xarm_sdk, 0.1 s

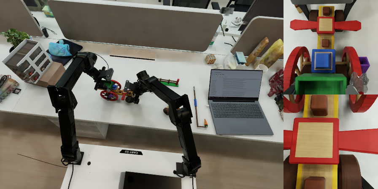R 405 56 31, 3 59 -80, 100 -7 -1, 76. L 416 191 122, -4 -59 -81, -100 8 -1, 52. Camera -101 -41 888, 52 3 -85, 9 -100 2
right.set_servo_cartesian([404.7, 56.0, 31.0, -179.3, -36.5, 85.7])
right.set_gripper_position(718)
left.set_servo_cartesian([416.1, 190.9, 122.5, -179.1, -36.2, -95.3])
left.set_gripper_position(491)

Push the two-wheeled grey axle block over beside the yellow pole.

right.set_servo_cartesian([406.4, 59.6, 31.8, -180.2, -38.1, 86.3])
right.set_gripper_position(388)
left.set_servo_cartesian([416.8, 192.5, 121.8, -179.3, -34.8, -94.9])
left.set_gripper_position(149)
